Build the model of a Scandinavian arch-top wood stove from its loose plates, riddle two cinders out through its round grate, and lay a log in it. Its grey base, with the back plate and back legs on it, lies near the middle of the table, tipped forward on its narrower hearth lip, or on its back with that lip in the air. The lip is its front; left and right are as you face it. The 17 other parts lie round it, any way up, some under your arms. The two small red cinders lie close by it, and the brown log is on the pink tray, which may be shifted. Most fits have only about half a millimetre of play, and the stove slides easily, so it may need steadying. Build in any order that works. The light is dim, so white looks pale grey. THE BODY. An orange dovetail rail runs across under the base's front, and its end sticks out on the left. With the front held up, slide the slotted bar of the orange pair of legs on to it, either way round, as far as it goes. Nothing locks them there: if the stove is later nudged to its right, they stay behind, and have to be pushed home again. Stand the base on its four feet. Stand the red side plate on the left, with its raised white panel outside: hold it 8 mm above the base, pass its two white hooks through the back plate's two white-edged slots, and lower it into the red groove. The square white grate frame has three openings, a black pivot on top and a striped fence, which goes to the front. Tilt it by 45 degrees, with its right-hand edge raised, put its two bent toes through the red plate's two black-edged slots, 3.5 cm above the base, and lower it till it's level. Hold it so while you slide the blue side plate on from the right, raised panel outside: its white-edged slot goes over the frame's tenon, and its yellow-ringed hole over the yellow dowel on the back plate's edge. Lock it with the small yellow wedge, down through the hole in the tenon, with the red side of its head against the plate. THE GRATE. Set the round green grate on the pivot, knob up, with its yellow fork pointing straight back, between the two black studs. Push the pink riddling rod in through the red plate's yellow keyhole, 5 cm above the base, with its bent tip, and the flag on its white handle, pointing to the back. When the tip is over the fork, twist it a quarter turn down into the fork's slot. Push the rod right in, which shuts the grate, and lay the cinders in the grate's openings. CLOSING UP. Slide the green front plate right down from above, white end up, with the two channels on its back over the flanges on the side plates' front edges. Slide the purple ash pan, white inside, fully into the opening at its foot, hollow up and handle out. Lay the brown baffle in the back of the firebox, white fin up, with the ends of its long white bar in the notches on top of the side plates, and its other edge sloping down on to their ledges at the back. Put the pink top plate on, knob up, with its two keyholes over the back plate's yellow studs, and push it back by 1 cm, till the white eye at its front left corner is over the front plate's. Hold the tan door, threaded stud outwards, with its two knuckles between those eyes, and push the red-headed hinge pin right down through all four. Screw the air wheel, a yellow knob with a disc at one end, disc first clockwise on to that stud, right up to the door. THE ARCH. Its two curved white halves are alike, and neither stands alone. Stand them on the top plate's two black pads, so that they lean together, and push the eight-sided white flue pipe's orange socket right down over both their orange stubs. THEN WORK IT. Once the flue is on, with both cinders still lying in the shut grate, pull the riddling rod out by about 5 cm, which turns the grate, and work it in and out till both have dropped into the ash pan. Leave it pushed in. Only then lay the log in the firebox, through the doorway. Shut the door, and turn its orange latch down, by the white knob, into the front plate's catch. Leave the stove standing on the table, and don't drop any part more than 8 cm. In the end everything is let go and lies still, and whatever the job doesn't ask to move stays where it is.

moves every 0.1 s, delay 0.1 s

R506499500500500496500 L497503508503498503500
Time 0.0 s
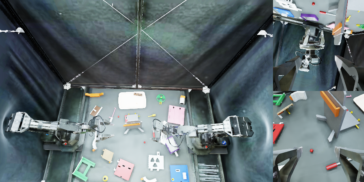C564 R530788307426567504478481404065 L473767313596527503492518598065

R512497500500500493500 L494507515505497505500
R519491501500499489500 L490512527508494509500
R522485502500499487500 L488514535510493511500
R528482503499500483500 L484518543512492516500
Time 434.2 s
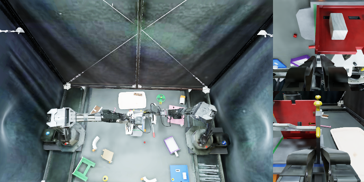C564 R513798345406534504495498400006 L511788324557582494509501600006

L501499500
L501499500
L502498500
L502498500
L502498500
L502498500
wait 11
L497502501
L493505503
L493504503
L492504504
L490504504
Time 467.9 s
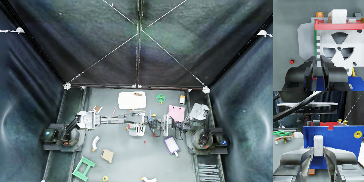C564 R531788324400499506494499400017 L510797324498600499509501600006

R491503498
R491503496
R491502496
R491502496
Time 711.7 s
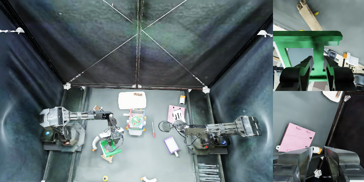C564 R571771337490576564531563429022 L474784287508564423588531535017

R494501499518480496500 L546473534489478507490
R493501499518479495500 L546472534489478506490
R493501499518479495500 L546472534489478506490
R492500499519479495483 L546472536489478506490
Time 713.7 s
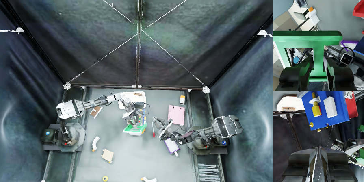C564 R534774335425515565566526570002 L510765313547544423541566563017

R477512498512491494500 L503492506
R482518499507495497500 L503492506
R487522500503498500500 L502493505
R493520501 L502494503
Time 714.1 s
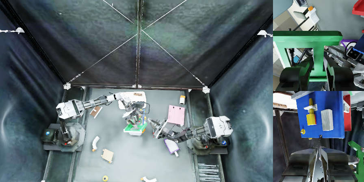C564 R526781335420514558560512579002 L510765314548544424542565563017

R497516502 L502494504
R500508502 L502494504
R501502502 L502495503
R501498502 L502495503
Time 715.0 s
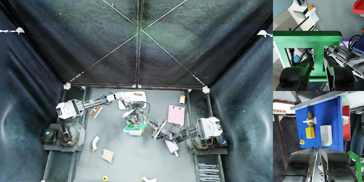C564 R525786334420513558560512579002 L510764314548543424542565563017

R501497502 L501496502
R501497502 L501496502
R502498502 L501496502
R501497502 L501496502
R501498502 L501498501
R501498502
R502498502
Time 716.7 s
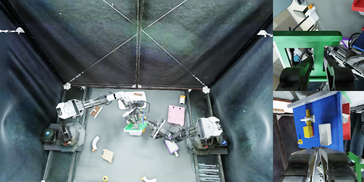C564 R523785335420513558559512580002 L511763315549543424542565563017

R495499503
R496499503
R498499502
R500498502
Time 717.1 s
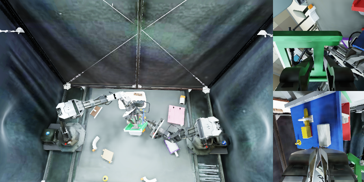C564 R521785335420513558559512580002 L511763315549543424542565564017

R500499502
R500499502
R500498502
R500498501501501500505
R500498501501501500505
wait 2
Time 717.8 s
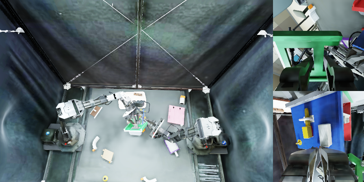C564 R521785336420513559560512579002 L511763315549543424542565564017

R500498500
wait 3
R505499500
R510498499500499501500
R515497496499500501539
R518495493499500502539
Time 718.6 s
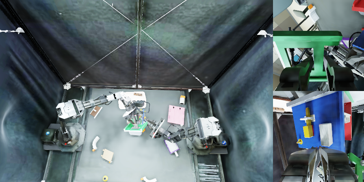C564 R522784336420512559560511579009 L511763315549543424542565564017

R507484481497501510525
R496475472495503517506
R487468465493503521500
R482468463493503522500
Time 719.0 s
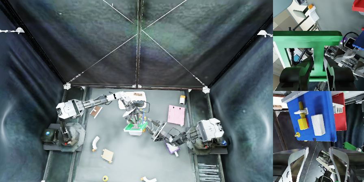C564 R523779329421504561560522577041 L511763315549543424542565564017

R481468465493504522500
R481468465493505522500
R482468464493505523500
R482468464493504523500
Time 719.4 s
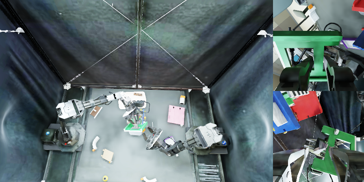C564 R515767315426486566555545570041 L511763315549543424542565564017

R484472468494503520500
R486476473494503517500
R489480479495502514500
R491483482496501512500
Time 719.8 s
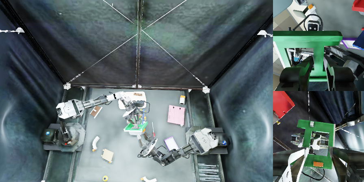C564 R510759307433476570548559566041 L511763315549543424542565564017

R494486486497500509500
R495488488497500508500
R497492492498500505500
R499495495498499503500
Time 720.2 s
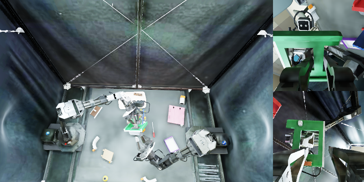C564 R507756303436472572543564563041 L511763315549543424542565564017

R499496496
R499496497
R499497497
R500497497
R500497497
R500496497
R500496497
R500496496
R500496497
R500496497
R500497498
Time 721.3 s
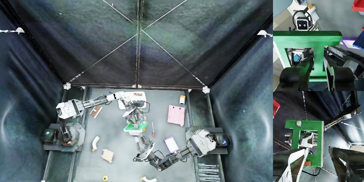C564 R507755302437472572543565563041 L511763315549543424542565564017

R500496498
R500497499
R500497499
R494493508
R490489514499501502500
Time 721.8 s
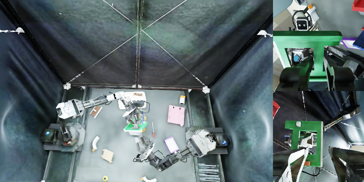C564 R506756301436473571542565563041 L511763315549543424542565564017

R491489515
R493488517
R492489514
R492489514
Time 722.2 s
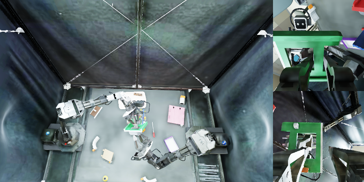C564 R503754305436473572542566562041 L511763315549543424542565564017

R493489514
R496490511
R496490510
R496490510
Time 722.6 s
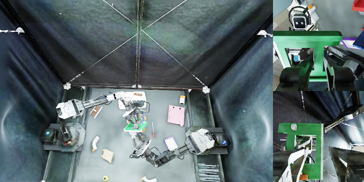C564 R501753307436473572542566562041 L511763315549543424542565564017

R496490511
R498491510
R499491508
R500493505
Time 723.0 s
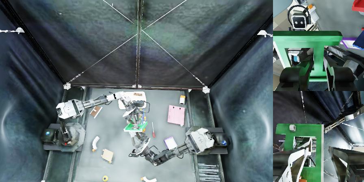C564 R500753309436473572542566562041 L511763315549543424542565564017

R500495502500500501500
R500495502
R500495503
R501495503
R501495503
R501495503
R501495503
R500495503
R500495503
R501495503
R501495503
R501495503
R501495504
R501495503
R501495503
R500495503
R500495503
R501495503
R501495503
R501495503
R501495503
R500495503
R501495503
R501496502
R500496502
R500497502
R500497502
R500497502
R500497502
R501497502
R500498502
R500498501
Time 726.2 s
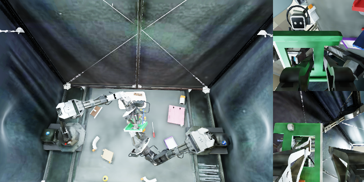C564 R500752309436472572541566562041 L511763315549543424542565564017

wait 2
R499499502
R498498504
R499498503500500501460
R500499502500500500460
R500500501500500500474
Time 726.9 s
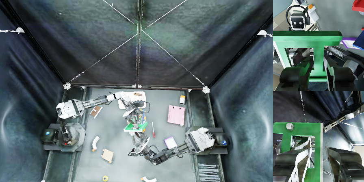C564 R499751310436472572541566562015 L511763315549543424542565564017

R500500500500500500486
R500500500500500500486
R500500500500500500486
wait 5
L500500500500500500518
L500499500500500500518
L500499501501500500514
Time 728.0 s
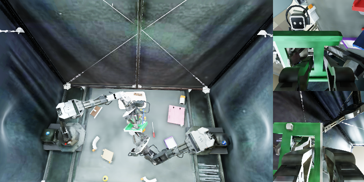C564 R499751310436472572541566562015 L511763315549543424542565564032

hold
hold
hold
hold
hold
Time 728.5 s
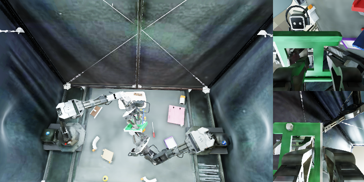C564 R499751310436472572541566562015 L511763315549543424542565564033

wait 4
R501500502497500502490 L497497504
R502501504494501505490 L494495508
R503501508489502508490 L489492516
R504501510486503510490 L486490522
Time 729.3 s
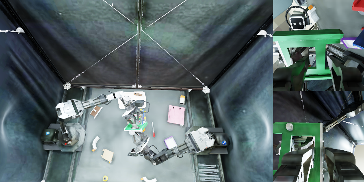C564 R499751310438473574539571559015 L509762316548544424542564564033

R504503513483503512490 L478493524502497504500
R504502514480503514490 L472498524505495507500
R505502514479504514490 L462507520509492512500
R505502515479504514490 L455517517511489517500
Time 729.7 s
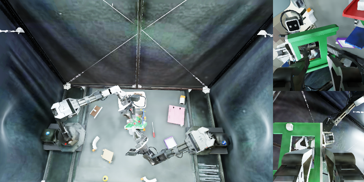C564 R501752315445482582528588538015 L500759325549551429535563570033

R505502514479504515490 L452522515513487520500
R505502515479504515490 L451523515513487520500
R504501513481503514490 L451524515514488520500
R503501511484503512490 L450525516514487521500
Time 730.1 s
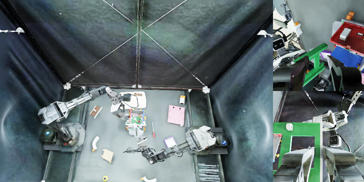C564 R502753319452493587512598515015 L483764330545572447510555583033

R502501508487502509490 L450526516514487521500
R501501506489501508490 L450526515513487521500
R501501504492501506490 L450526516513487521500
R501500503493501505490 L450527515513488521500
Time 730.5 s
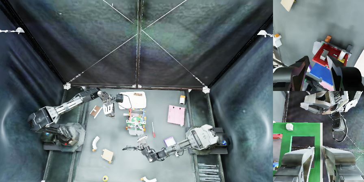C564 R503753321455500589504600502015 L466769336534589468484539591033

R500499502496500503490 L450527515513488522500
R499500501497500502490 L450526514513488522500
L456524511511490520500
L462522509509492517500
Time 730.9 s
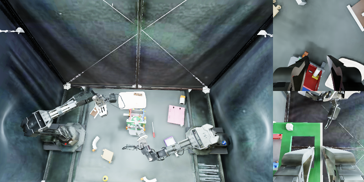C564 R503753322455502589502600499015 L451774341519597486464521591033

L469519507508495515500
L473517505506495513500
L479515503504497511500
L483514502503498509500
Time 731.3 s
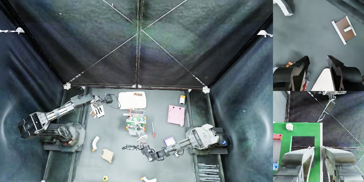C564 R502753322455503589501600498015 L440777344506600497454505589033

L488512501501499507500
L493511499499500505500
L495510499499500504500
L495511498499500504500
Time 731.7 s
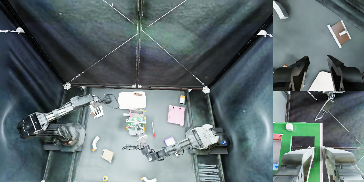C564 R502753321455503589501600497015 L438777345504600499453503588033

L495510498499500504500
L496510499499500504500
L497510499499500504500
L497510499499500504500
L496510499499500504500
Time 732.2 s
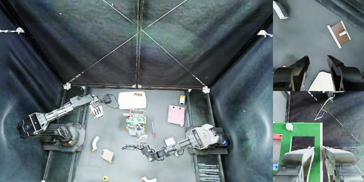C564 R502753322455503589501600497015 L438777345503600499453502588033

L497510499499501504500
L497510499499501504500
L496510499499501504500
L497510499498501504500
L497510498498501504500
L497510499499500504500
L496510499499500504500
L497510499499501504500
R501505501501499500490 L497510499498501504500
R501509503 L497510498498501504500
R502512504501499498490 L497510499499500504500
R501511503501499497490 L497510499499501504500
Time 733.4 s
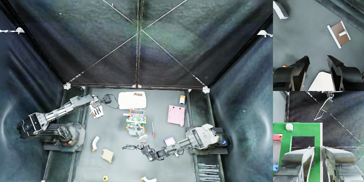C564 R503754322455502589499600498015 L438777345503600499453502588033

R501511503 L497510499499501504500
R501513503 L497510499499501504500
R501513503 L497510499498501504500
R501511502 L497510499498501504500
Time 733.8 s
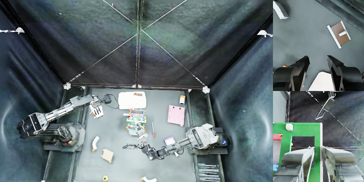C564 R503755323454502589499600498015 L438777345503600499453502588033

R500510500 L497510499499500504500
R499507499500499499490 L496510499499500504500
R499503499 L497510499499501504500
R499504499 L497510499498501504500
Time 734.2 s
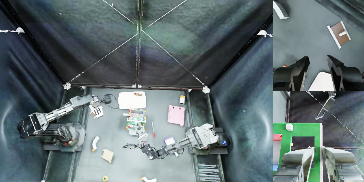C564 R503755323454502589498600497015 L438777345503600499453502588033

R500504500 L497510499498501504500
R500504500 L497510499499500504500
R500503500 L497510500499500504500
R500503500 L497510499499501504500
R500504500 L497510499498501504500
R500504500 L497510499498501504500
R500504500 L496510499499500504500
R501504500 L496510500499500504500
R501504500 L497510499499501504500
R500503500 L497510499498501504500
R500503500 L497510499498501504500
R500503499 L496510499499500504500
R501504499 L497510500499500504500
R500503499 L497510499499501504500
R501504500 L497510499498501504500
R501503500 L497510499499501504500
R500503500 L497510499499500504500
R501503500 L497510499499501504500
R501504500 L497510500499501504500
R501503500 L497510499498501504500
R501503500 L497510499498501504500
R500503500 L497510499499500504500
R501503500 L497510500499500504500
R501504500 L497510499499501504500
R500503500 L497510499498501504500
R501503500 L497510499498501504500
R501504500 L497510499499501504500
R501503500 L497510500499500504500
R500506500 L497510500499500504500
R501508500 L497510499498501504500
R500507499 L497510499498501504500
R500508500 L496510499499500504500
R500505499 L497510499499500504500
